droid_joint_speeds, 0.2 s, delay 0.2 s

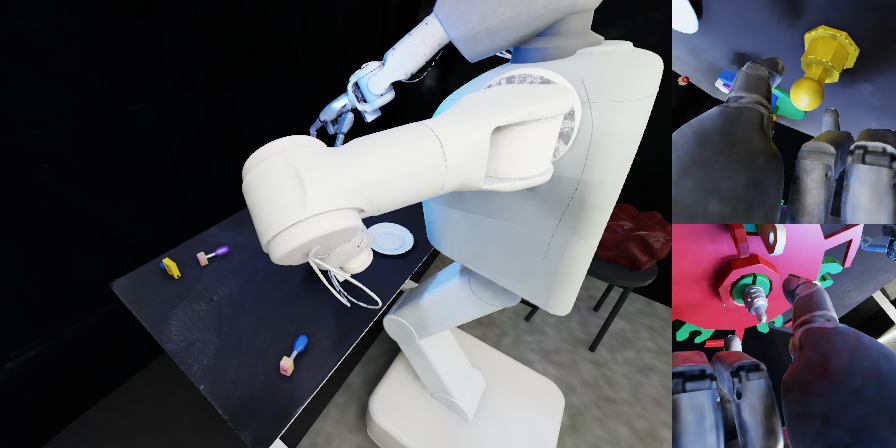R joints 130 -17 -52 95 -36 -10 -18, 508 -4 225, -1 25 -97, -100 -2 0, 60, tips -54 -60 203, -53 -132 204, -26 -75 100, -5 -78 93, 13 -85 83. L joints 91 -64 -51 116 -82 -44 -31, 355 189 45, 20 -46 -86, 92 39 0, 53, tips -49 66 199, -48 128 200, -25 77 99, -4 79 94, 15 84 84. Camera -80 660 622, 51 -60 -62, -77 -64 0

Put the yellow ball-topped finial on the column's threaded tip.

[0.00, 0.00, 0.00, 0.00, 0.00, 0.00, 0.00, 0.34, 0.000, 0.000, 0.000, 0.000, 0.000, 0.000, 0.000, 0.000, 0.000, 0.000, 0.000, 0.000, 0.000, 0.000, 0.000, -0.26, -0.09, 0.28, -0.05, -0.10, 0.10, 0.01, 0.42, 0.000, 0.000, 0.000, 0.000, 0.000, 0.000, 0.000, 0.000, 0.000, 0.000, 0.000, 0.000, 0.000, 0.000, 0.000]
